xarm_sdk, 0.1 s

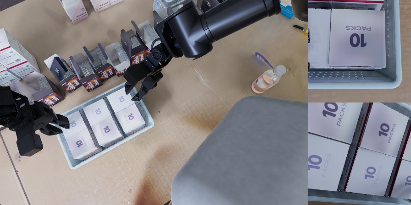R 431 9 142, 5 55 -84, 97 18 17, 23. L 448 276 140, -18 -13 -97, 5 99 -15, 23. Camera 164 72 882, 25 -16 -95, -53 -85 0
right.set_servo_cartesian([430.8, 9.5, 141.7, 168.6, -31.5, 106.4])
right.set_gripper_position(212)
left.set_servo_cartesian([447.9, 276.3, 140.2, -171.5, -10.0, 175.5])
left.set_gripper_position(214)

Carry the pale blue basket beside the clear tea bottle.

right.set_servo_cartesian([431.8, 3.4, 141.2, 167.1, -29.4, 116.1])
right.set_gripper_position(201)
left.set_servo_cartesian([444.1, 289.9, 139.2, -170.1, -9.9, 175.7])
left.set_gripper_position(206)
